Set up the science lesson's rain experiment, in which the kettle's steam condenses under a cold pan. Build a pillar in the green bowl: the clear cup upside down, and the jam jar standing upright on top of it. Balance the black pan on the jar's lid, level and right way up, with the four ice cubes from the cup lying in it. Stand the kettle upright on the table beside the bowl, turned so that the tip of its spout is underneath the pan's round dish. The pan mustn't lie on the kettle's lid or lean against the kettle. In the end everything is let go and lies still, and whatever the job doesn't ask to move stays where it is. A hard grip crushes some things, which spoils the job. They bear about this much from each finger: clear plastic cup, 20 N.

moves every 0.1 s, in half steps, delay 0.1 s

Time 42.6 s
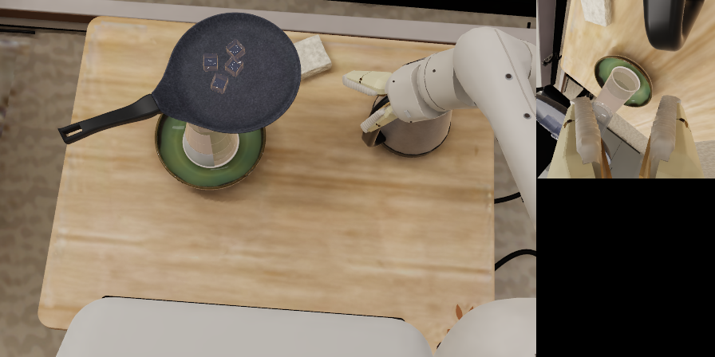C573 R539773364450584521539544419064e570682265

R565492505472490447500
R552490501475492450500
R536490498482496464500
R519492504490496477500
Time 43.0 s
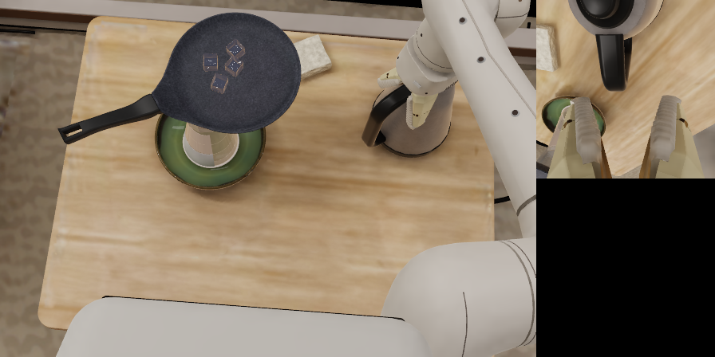C573 R554773363484599500553508416064e559679277

R510494501495498488500
R500498504
hold
hold
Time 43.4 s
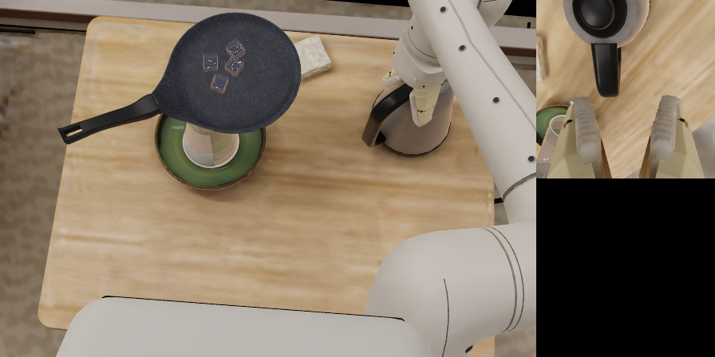C573 R556772363492600496554501416064e556679280

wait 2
R503514514
R508528523
R511548531
R514558535
R511564525
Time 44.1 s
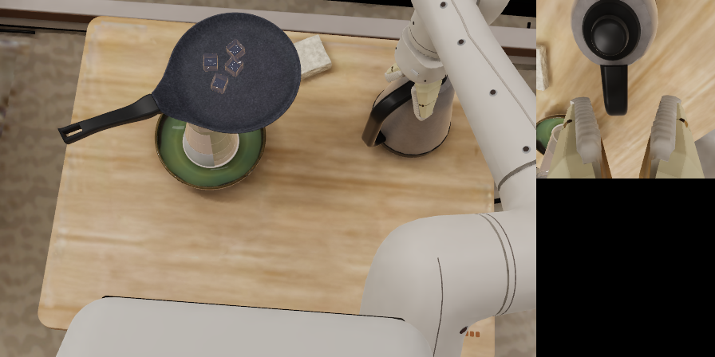C573 R558779368492600497554502416064e556684285

R506564518
R503552508
R502542502
R502522498
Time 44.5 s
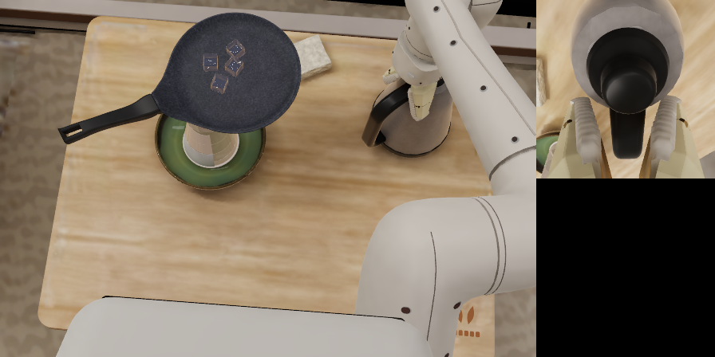C573 R559790372492600497554502416064e556690290

R502510496
hold
Re494494501
Re494494501
